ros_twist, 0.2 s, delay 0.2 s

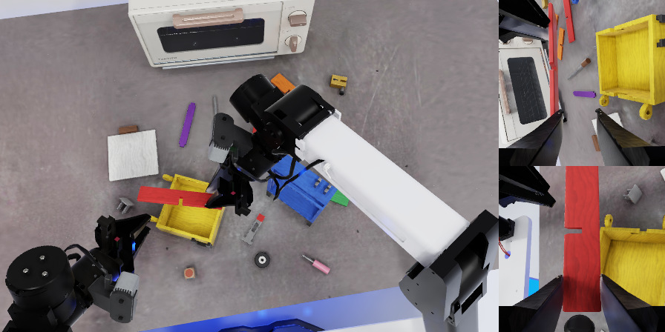R 327 51 159, -28 70 -65, 88 -9 -47, 31. L 292 165 168, 66 -54 -52, -44 28 -85, 28. Camera 153 10 764, 34 -4 -94, -14 -99 0

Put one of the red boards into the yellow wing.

right_twist: {linear: {x: -0.006, y: 0.019, z: -0.030}, angular: {x: -0.01, y: 0.01, z: 0.00}}
right_gripper: {position: 0.019}
left_twist: {linear: {x: 0.002, y: 0.003, z: 0.000}, angular: {x: -0.01, y: 0.00, z: 0.00}}
left_gripper: {position: 0.027}
